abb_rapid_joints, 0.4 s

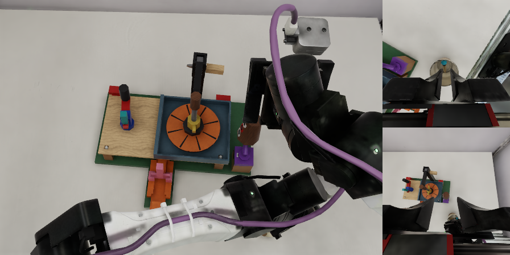R joints 42 78 91 -51 34 25, 318 -137 319, 85 2 -53, 0 -100 -3, 65. L joints -71 122 100 -31 -5 -8, 182 -193 88, 28 -55 -79, -88 -47 2, 22. Camera -12 22 863, 44 -4 -90, -1 -100 4
T_ROB_R: MoveAbsJ [41.9,78.4,91.3,-51.3,34.2,25.3], vmax, fine, tool0;
T_ROB_R: g_MoveTo 65.1;
T_ROB_L: MoveAbsJ [-71.1,121.8,100.1,-30.9,-5.2,-7.8], vmax, fine, tool0;
T_ROB_L: g_MoveTo 22.3;

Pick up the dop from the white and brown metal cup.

T_ROB_R: g_MoveTo 66.7;
T_ROB_L: MoveAbsJ [-70.8,124.1,100.3,-28.8,-5.9,-7.9], vmax, fine, tool0;
T_ROB_L: g_MoveTo 21.5;
